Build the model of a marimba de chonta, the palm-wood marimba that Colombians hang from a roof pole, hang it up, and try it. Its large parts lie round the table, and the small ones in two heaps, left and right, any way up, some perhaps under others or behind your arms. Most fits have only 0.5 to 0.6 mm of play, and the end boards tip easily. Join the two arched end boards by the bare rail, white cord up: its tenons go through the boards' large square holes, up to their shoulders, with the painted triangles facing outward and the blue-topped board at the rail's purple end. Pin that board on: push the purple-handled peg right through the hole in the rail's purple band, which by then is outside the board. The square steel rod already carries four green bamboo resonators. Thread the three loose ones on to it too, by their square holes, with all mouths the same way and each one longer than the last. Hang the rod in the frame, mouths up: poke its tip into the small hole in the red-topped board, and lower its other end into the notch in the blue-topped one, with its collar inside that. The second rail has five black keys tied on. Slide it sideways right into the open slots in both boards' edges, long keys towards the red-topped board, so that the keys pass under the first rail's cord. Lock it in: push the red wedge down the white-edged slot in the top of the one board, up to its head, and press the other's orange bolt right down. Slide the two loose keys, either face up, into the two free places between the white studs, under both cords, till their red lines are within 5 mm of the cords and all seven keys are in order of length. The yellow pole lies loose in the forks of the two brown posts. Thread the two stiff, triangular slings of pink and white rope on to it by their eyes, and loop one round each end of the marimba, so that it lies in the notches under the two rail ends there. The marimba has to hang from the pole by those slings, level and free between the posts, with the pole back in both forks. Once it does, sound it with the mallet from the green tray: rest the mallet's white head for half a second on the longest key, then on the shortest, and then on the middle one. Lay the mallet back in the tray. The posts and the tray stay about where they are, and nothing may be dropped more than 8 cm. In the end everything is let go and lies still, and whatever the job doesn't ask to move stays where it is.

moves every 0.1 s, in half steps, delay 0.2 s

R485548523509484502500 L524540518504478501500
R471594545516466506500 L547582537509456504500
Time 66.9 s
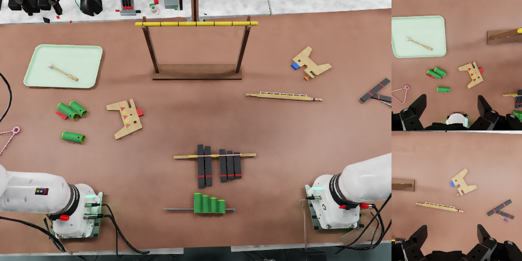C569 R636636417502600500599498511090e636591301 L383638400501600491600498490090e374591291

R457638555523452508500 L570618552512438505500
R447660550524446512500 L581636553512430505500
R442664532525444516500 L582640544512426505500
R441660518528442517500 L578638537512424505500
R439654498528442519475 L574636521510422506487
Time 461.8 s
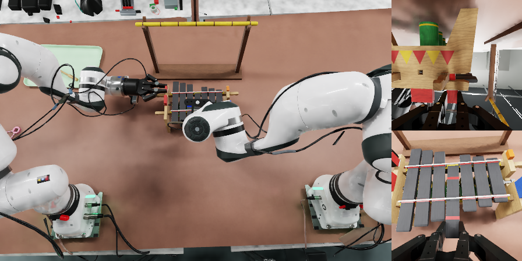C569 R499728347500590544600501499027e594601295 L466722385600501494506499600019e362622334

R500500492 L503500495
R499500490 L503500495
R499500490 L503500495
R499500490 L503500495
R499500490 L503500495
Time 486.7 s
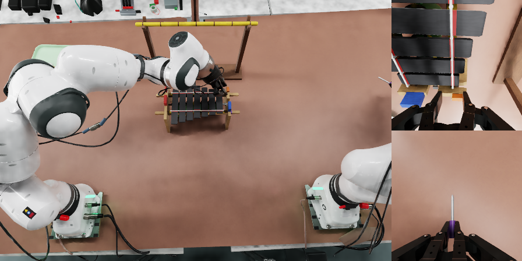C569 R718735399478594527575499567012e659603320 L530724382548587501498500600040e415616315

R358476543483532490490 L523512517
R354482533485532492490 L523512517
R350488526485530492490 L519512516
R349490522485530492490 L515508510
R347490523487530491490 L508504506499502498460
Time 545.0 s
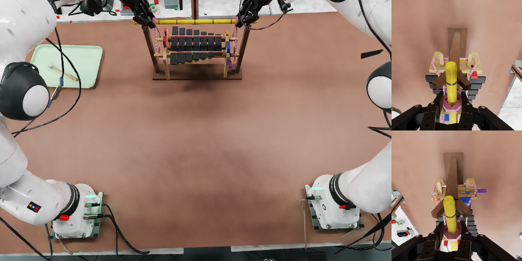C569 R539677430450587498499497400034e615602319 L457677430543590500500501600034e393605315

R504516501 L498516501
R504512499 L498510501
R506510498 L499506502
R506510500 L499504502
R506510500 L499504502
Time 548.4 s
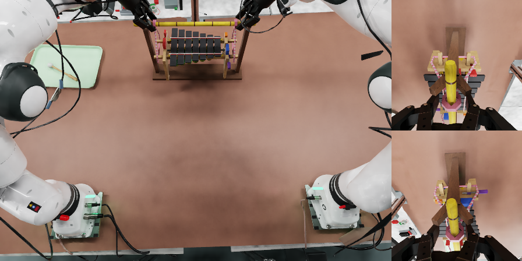C569 R539679430449586501498499400052e616601318 L457679431544590502499498600051e392605315

hold
hold
R502484499 L498484501
R502468499 L498468501
R506450500 L494446500
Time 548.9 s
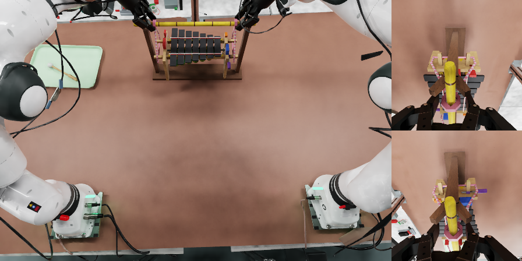C569 R539679430449586500498499400052e616601318 L457679431544590502499498600051e392604314

R509436502 L492432500
R520420505 L478416502
R531408508 L466408503499498504500
R562418498500510506500 L420432503502502514500
R588432489500516515500 L380460499502506524500
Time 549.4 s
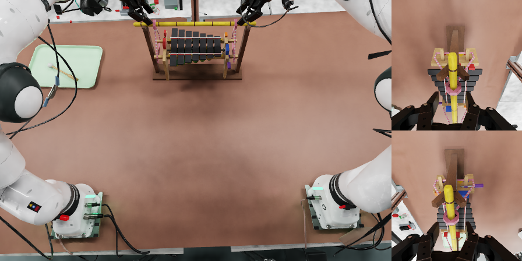C569 R540667428447585500500500400052e619598314 L455666430546589502501497600051e390602312

R610454470500520523500 L350490497505508532500
R619470451500522531500 L341508495507512533500
R619486441504522536500 L340530491507516533500
R615498434506522536500 L343546485507518535500
R607510429506522536500 L352568480506518536500
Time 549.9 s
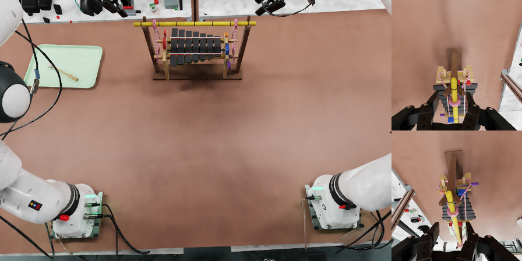C569 R558657425436576506490500400052e627592303 L429661430531595504506494600051e385599309

R600516427506522536500 L358584480507518535500
R597520428507524535500 L371602483509518535500
R595520431507524533500 L380614485511518534500
R566512451506518523500 L384620484511520534500
R538502473504512514500 L386620485511520534500
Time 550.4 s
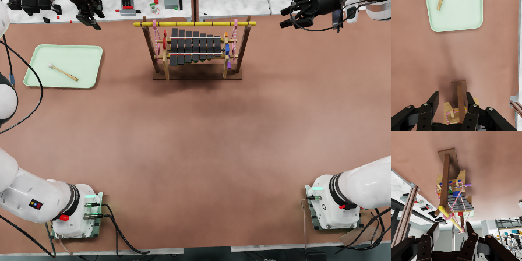C569 R577660412421559517478499402052e638588286 L401678427510599505517494598051e382597306

R513492494503508505500 L386618485509520535500
R503488510502506501500 L386614485511520532500
R500490516502506501500 L387612487511520532500
R501492518 L388612491511520532500
R500492515 L388614493509520535500
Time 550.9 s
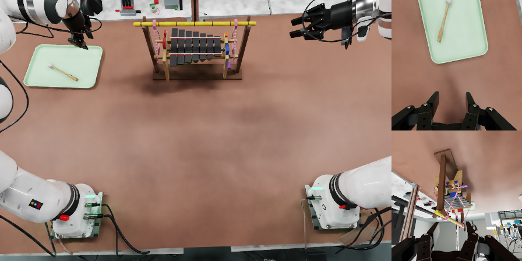C569 R582661406419555520475499403052e641587278 L379702424490599509528494596051e380596305

R499494511 L390616499509520535500
R500496508 L393616504509520533500
R500496506 L399616509511518532500
R502496506 L408606511510514528500
R502498506 L416598512509512527500
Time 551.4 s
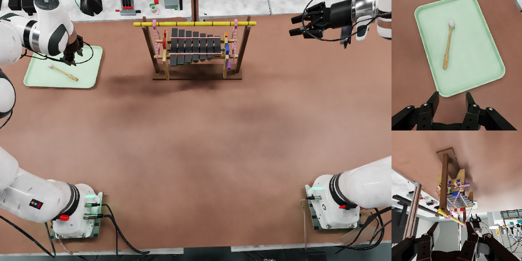C569 R582661408419554522473499404052e641587278 L357723420472595516541496591051e380599309

R501498504 L428586515509512525500
L434576518508510523500
L449566518508510521500
L457556518507510519500
L476538519506508513500
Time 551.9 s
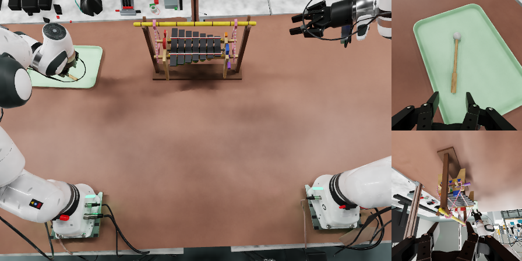C569 R582660408419554523473500404052e641587278 L342739419461590521546499589051e382604317

L491522519505504509500
L501508520503504505500
L504500522503504505500
L502500522505504505500
L502500522505504505500
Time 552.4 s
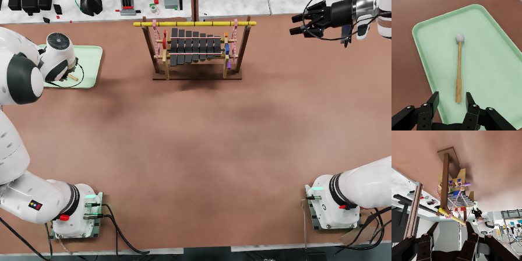C569 R582660408419554523473500404052e641587279 L339744418458588522548501588051e384608321

L501500520503502505500
L500504516
L499506513
L498506507
L496504501
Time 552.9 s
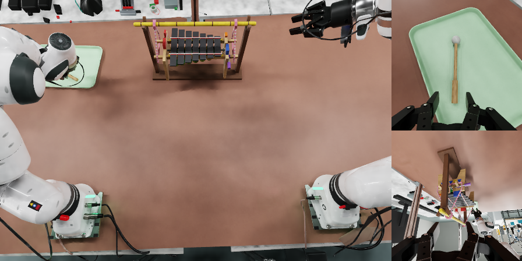C569 R582661409419554522473500404052e641587279 L340744421457587525550500587051e385609322

hold
L498496499
L499496498
L501496498
L501498498
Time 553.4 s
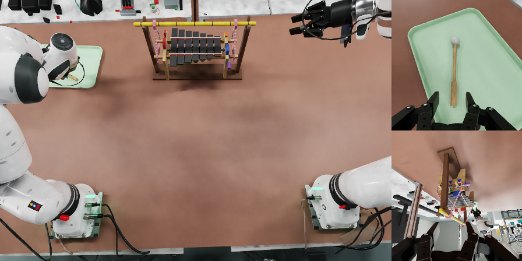C569 R582660408419554522473499404052e641587279 L339744422456586525549500587051e385610324

L501498496
L501498496
L501498496
L501498496
L496518499
L492536502
L489548505
L486554508
L485554512
L488548516
L490540517
L493536519
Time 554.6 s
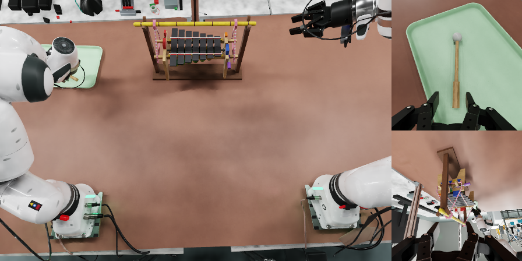C569 R582660408419554522473499404052e641587279 L337750421456586524549501587051e386613326

L494534516
L496526516
L495528514
L493528514
L495526514
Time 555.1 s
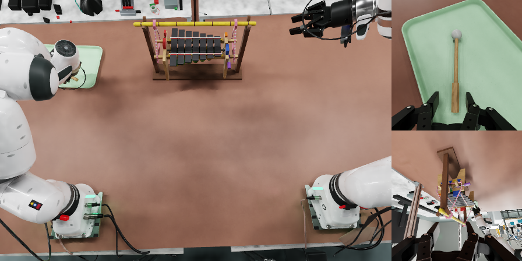C569 R582660408419554522473499404052e641587279 L336754422455586524550501587051e386616329

L495522512
L497520511
L499516511
L499516511
L499514511
